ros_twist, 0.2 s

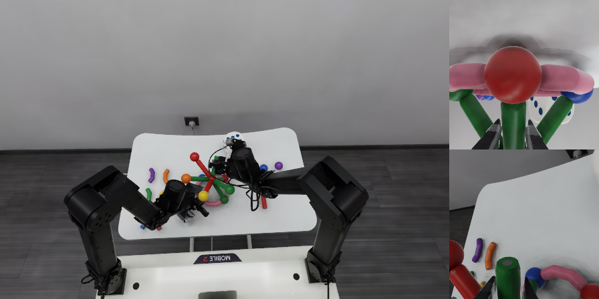R 357 -14 135, 62 58 -53, 16 -75 -64, 17. L 284 35 58, 54 -60 -60, 75 66 2, 17. Camera -101 -23 925, 54 -2 -84, -5 -100 -1

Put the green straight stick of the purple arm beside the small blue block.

right_twist: {linear: {x: -0.003, y: -0.005, z: 0.055}, angular: {x: -0.02, y: 0.00, z: 0.00}}
right_gripper: {position: 0.000}
left_twist: {linear: {x: -0.004, y: -0.004, z: 0.009}, angular: {x: -0.01, y: 0.01, z: -0.01}}
left_gripper: {position: 0.000}
